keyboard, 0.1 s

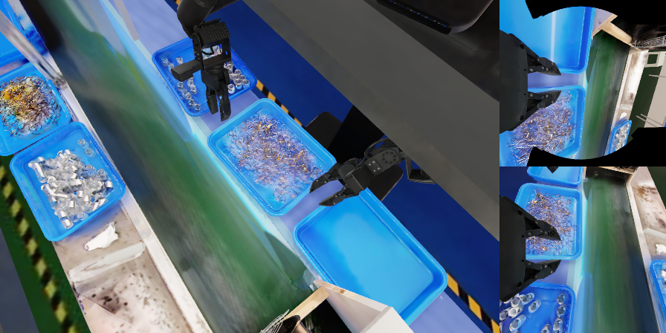R -104 760 515, 2 92 -39, -64 31 70, 52. L 204 776 237, -57 79 -21, -59 -23 78, 41. Camera 866, 0 92 39, 100 0 0

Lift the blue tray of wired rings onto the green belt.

R> d14 f6 w15 i2 l2 x18 L> a4 f2 w9 i2 l1 x13
